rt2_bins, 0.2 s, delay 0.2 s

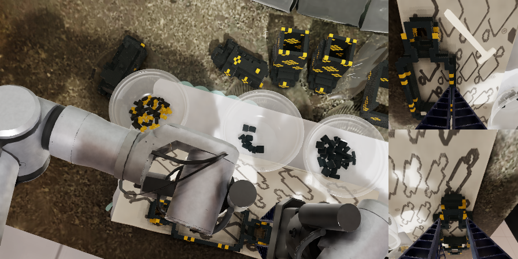R 247 -118 47, -2 26 -97, -100 -9 -1, 45. L 276 -3 45, 1 1 -100, 99 10 1, 5. Camera 199 -1 964, 21 7 -98, 30 -95 0

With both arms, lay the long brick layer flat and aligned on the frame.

0 128 128 125 128 128 128 173 128 128 124 128 128 128 255
